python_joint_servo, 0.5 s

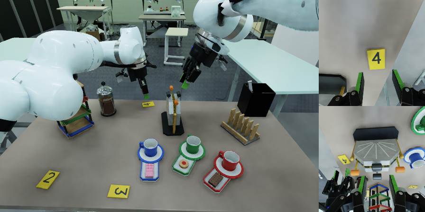R joints 18 13 2 -97 23 115 101, 580 -94 219, -2 38 -93, -100 -6 0, 48. L joints -26 50 7 -56 -14 112 -120, 734 81 71, 4 -17 -98, 97 26 0, 56. Camera -94 1 563, 83 1 -57, 1 -100 1
right.servo_j([0.318, 0.220, 0.041, -1.691, 0.405, 2.010, 1.765])
right.gripper.move(0.048)
left.servo_j([-0.459, 0.873, 0.121, -0.985, -0.237, 1.953, -2.087])
left.gripper.move(0.056)

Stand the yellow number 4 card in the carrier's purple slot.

left.servo_j([-0.470, 0.912, 0.122, -1.027, -0.232, 2.036, -2.095])
